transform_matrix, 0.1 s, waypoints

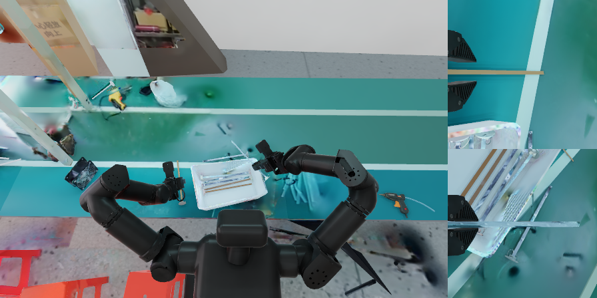R 489 -121 169, 33 37 -87, 69 -72 -5, 9. L 411 299 111, 43 11 -90, 23 -97 -1, 27. Camera -83 43 1318, 51 1 -86, 1 -100 0
right matrix: 0.640 0.694 0.329 0.489 0.587 -0.718 0.374 -0.121 0.496 -0.046 -0.867 0.169; gripper: 0.009
left matrix: 0.875 0.229 0.426 0.411 0.203 -0.973 0.106 0.299 0.439 -0.006 -0.899 0.111; gripper: 0.027

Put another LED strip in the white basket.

right matrix: 0.364 0.917 0.162 0.475 0.791 -0.396 0.466 -0.065 0.492 -0.041 -0.870 0.168; gripper: 0.000
left matrix: 0.875 0.230 0.425 0.411 0.204 -0.973 0.107 0.298 0.439 -0.007 -0.899 0.110; gripper: 0.028
